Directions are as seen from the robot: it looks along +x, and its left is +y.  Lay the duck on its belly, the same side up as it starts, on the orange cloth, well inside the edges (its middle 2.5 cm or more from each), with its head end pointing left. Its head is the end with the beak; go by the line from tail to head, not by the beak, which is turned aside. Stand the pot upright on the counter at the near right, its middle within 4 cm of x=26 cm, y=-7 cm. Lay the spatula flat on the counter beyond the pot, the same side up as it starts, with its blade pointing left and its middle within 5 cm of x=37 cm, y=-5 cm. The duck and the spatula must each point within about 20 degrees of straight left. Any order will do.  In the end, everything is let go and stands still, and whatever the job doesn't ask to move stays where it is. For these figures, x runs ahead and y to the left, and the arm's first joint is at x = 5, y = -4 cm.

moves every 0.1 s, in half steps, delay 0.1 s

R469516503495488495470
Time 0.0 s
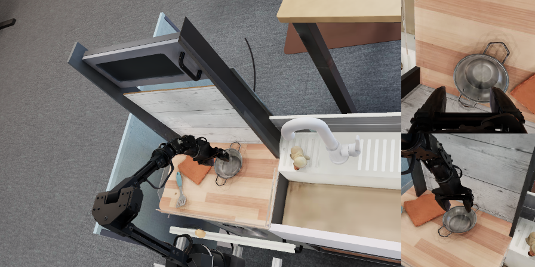C549 R393707354526596508404526508056

R439532505490476490470
R425546505487468487481
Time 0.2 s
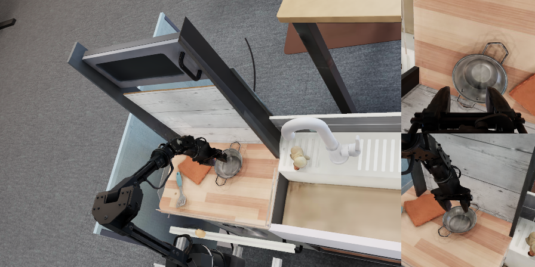C549 R391708354527596507404527505038

R429552506485466486500
R460534503490480491500
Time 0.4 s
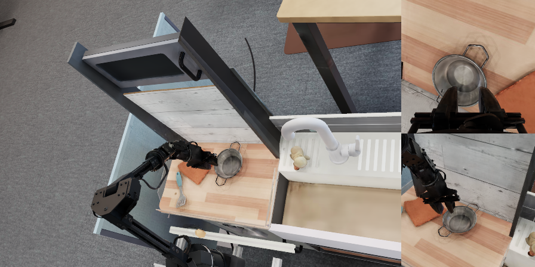C549 R383713355530595506405531493028

R485514501497492495500
hold
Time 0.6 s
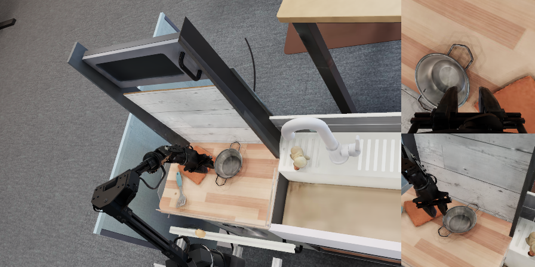C549 R380716355532595504406532487028

hold
hold
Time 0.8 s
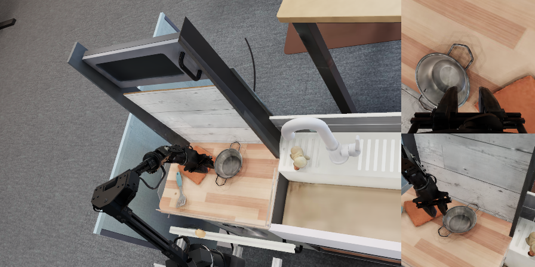C549 R380716355533594504406533487028

R513520499
R523538497
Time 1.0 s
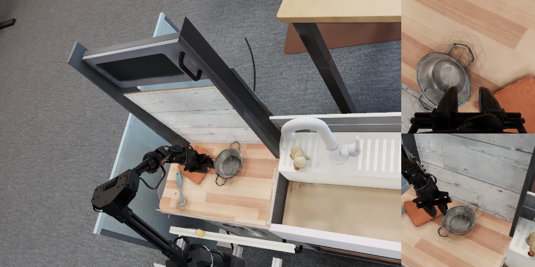C549 R380716355533594505407534487028

R522546495
R519542496
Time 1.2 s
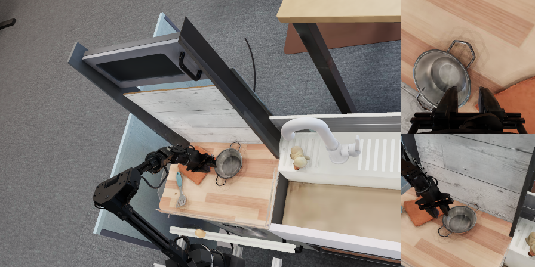C549 R381719356534594507407534486028

R511526496
R507512495
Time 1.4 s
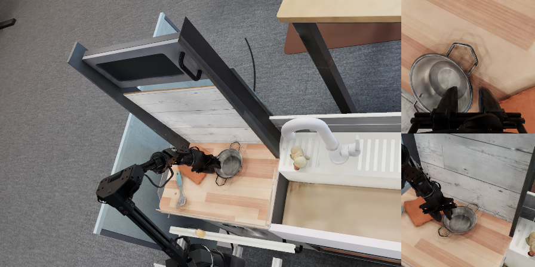C549 R383722356534594506407534486028

R503504497
hold
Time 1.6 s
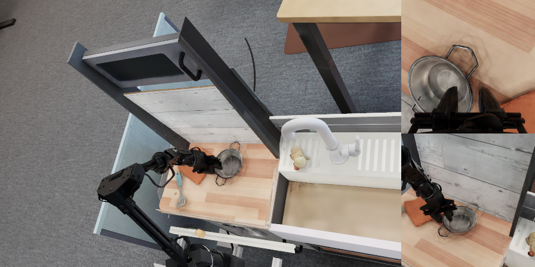C549 R383723356534594506407534486028

R503502497
hold
hold
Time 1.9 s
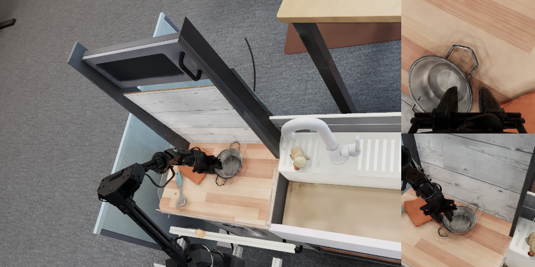C549 R383723356534594506407534486028

hold
hold
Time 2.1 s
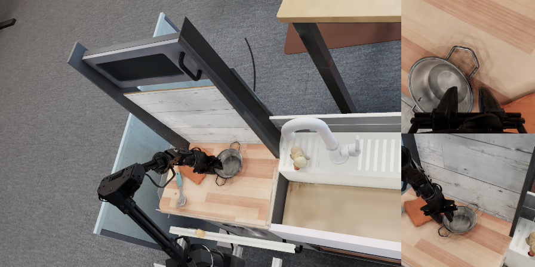C549 R383723356534594506407534486028

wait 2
R500502500500498500472
R500500502500500500472
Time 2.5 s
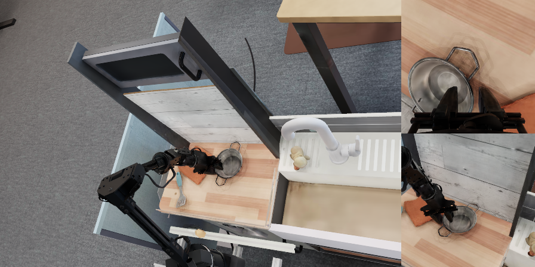C549 R383723356534594506407534486022

R500500500500500500485
hold
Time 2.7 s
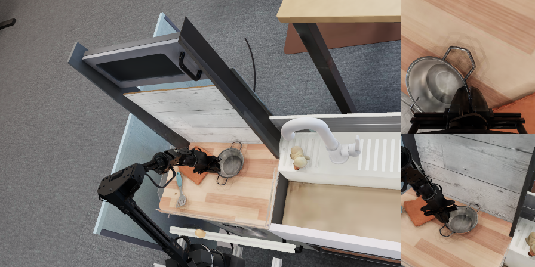C549 R383723356534594506407534486005

hold
hold
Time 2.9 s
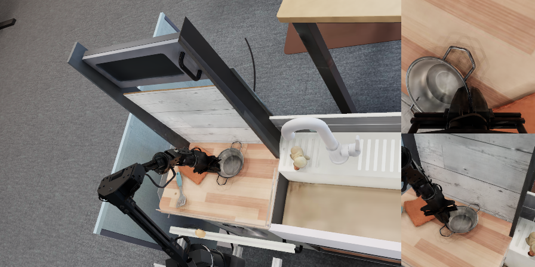C549 R383723356534594506407534486005

R497486497
R495472495
R495460493
R495450497
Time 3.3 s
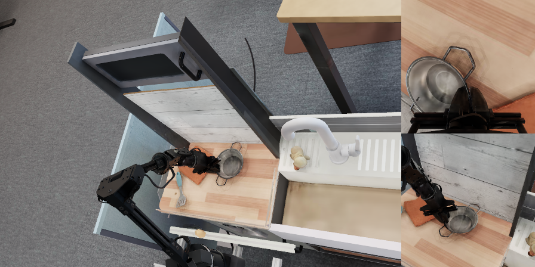C549 R383721355534594506407534486005

R496468501
R498486502
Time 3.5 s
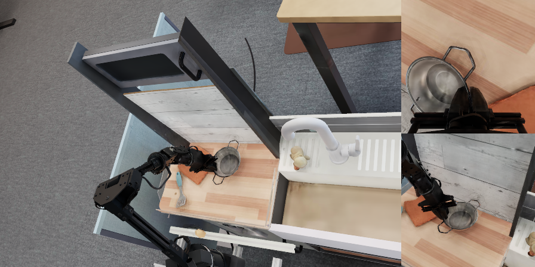C549 R383717355534594506407534487005

R498496500
R498496500
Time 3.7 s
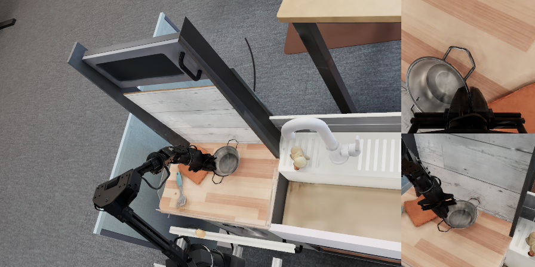C549 R383717355534594506407534487005

R496496499
R496496499
R498496500
hold
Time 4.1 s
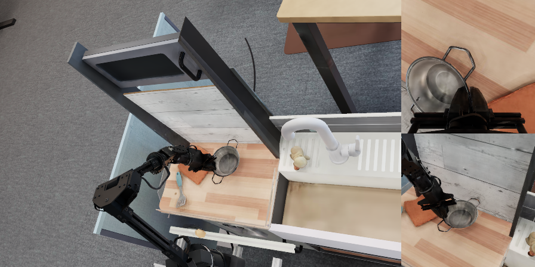C549 R383716355534594506407534487005

hold
hold
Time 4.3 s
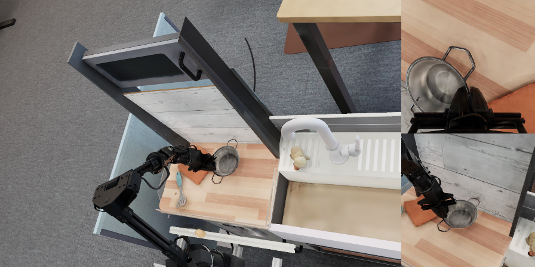C549 R383716355534594506407534487005

R514500473500518500496
R531500446500538500496
R540502423498558502496
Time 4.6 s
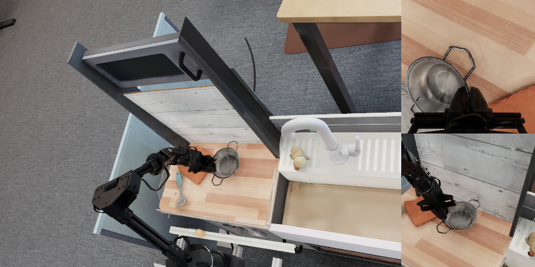C549 R384716352534594504406534492005

R550506415498570502496
R543522430500556500496
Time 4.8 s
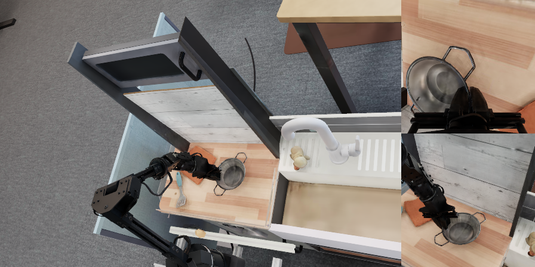C549 R388717344533594496407533512005

R533536446500538500496
R517538471500516500496
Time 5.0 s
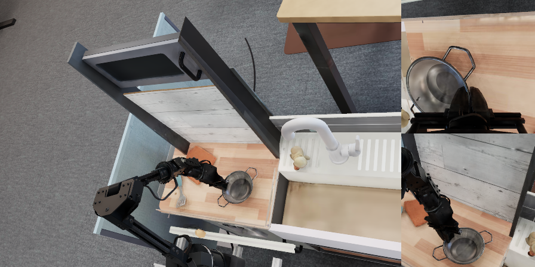C549 R392718337532594490411533530005

R509532488
R502520498
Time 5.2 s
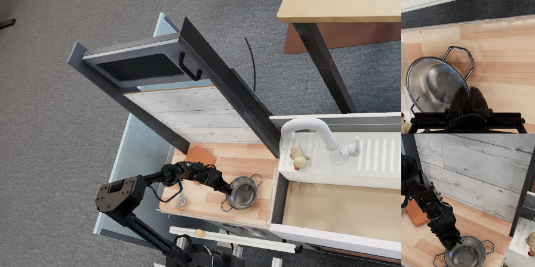C549 R394721335532594489412533534005

R500510498
R500504500
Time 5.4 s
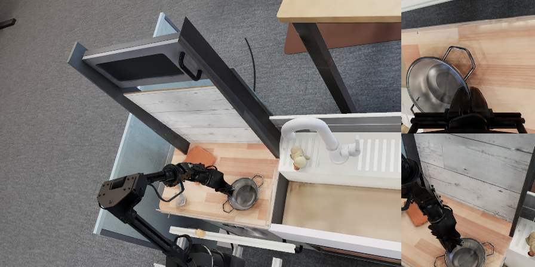C549 R394723335532594488412534534005

R502504502
R500504500
R502504500
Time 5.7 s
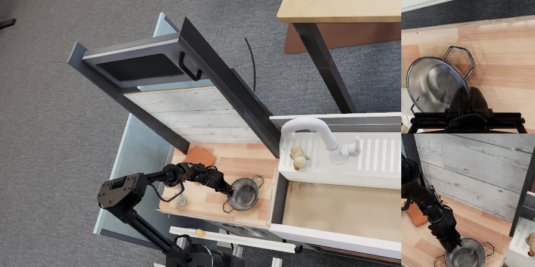C549 R394723335532594488412534534005

hold
hold
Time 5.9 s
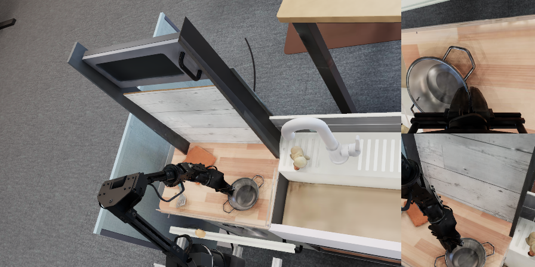C549 R394723335532594489412534534005

hold
hold
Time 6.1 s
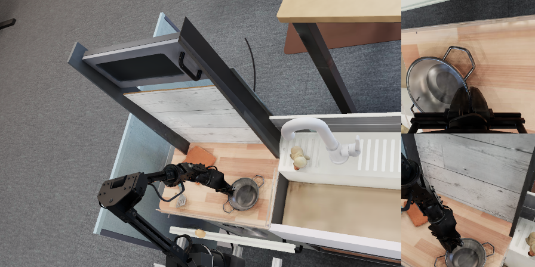C549 R394723335532594488412534534005

R500500500500502500525
R500500500500502500525
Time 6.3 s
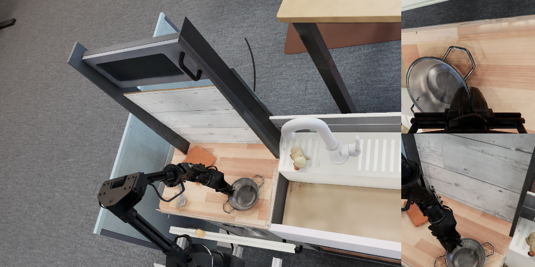C549 R394723335532594489412534534008

R500500500500500500519
hold
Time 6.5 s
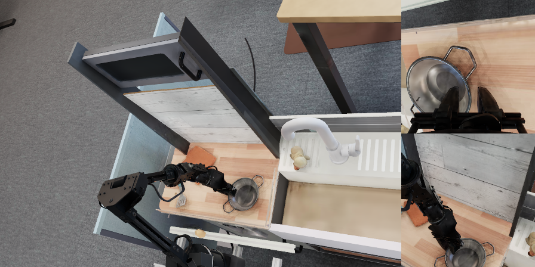C549 R394723335532594489412534534026

hold
hold
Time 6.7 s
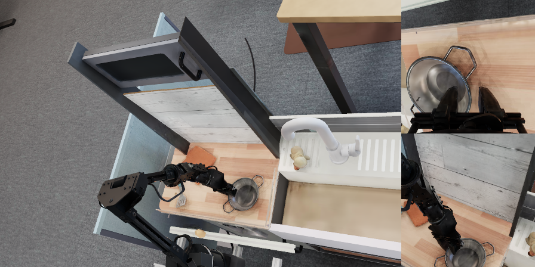C549 R394723335532594489412534534028

hold
R487472513500498502500
R475444527501494504500
R439442533504482509500
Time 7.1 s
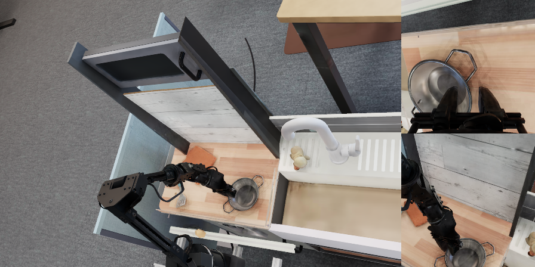C549 R393721334531594486412534534028

R409450541511472515500
R389474538506462520500
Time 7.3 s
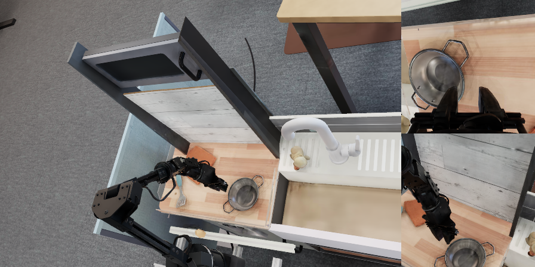C549 R387716338528596489409530530028

R386488540505460522500
R385496537503458521500
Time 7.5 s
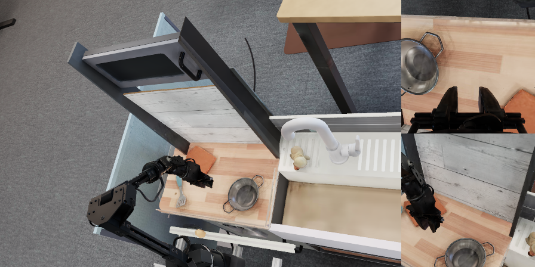C549 R377713342522598495404522519028

R384498531501458523500
R386504533499460522500
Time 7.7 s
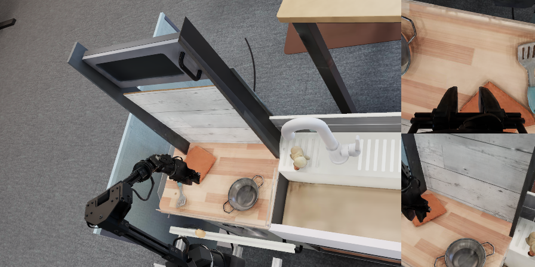C549 R366713346514599499401514505028

R387508538499462520500
R414530527498470516500
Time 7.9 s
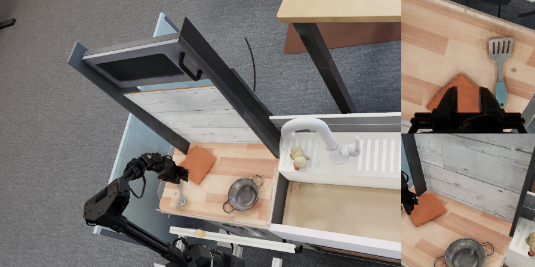C549 R355713350507600501400507493028

R439550517497476512500
R468536505497488505500
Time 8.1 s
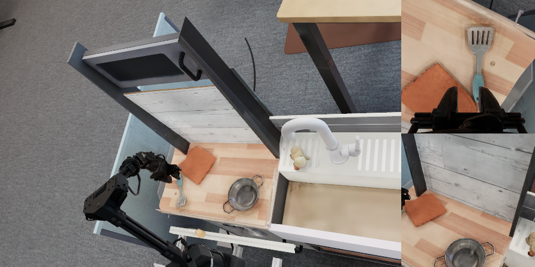C549 R348716352502600500401502483028

R485514501
R492500498
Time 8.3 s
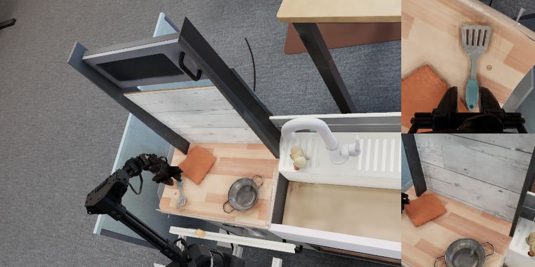C549 R346720353501600498402501480028

R492496500
R492496500
R492498500
R494498501
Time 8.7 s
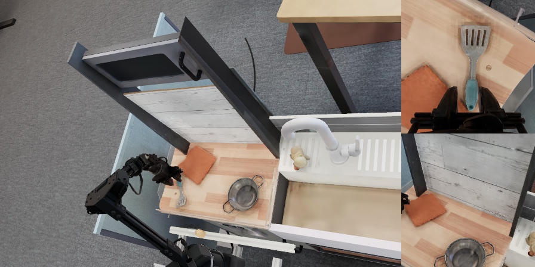C549 R346720352501600498402501480028

R496498501
hold
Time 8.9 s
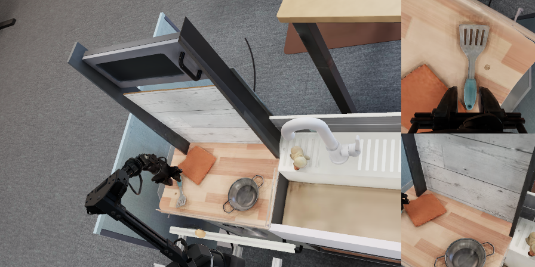C549 R345720353501600498402500480028

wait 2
R501518494
R506534491
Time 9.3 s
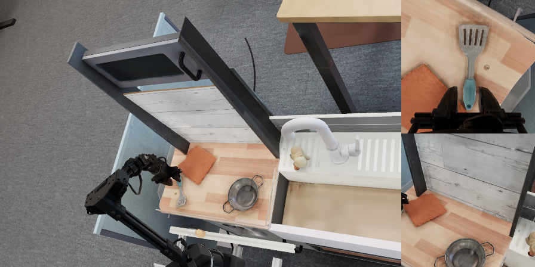C549 R345720353500600499402500480028

R506536491
R504536491
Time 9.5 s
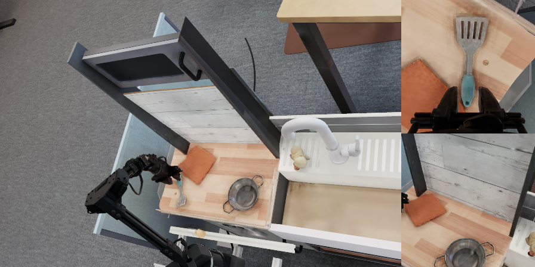C549 R344722354499600502402499480028

R504524493
R506512493
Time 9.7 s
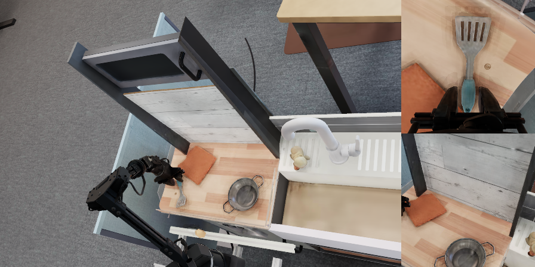C549 R344725354499600501402499480028

R504504493
R504504493
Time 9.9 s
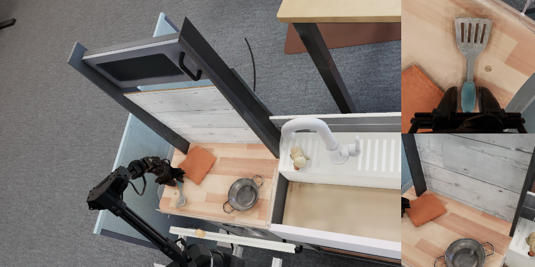C549 R345726354499600501402499479028

R503504495
R501504496
R503502497
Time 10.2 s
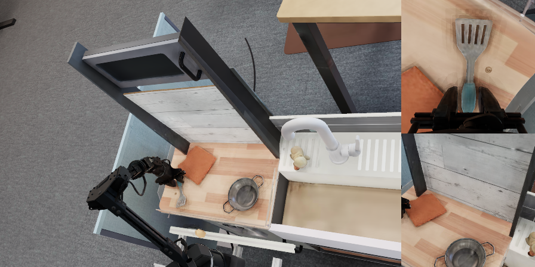C549 R345726353499600501402499479028

hold
hold
hold
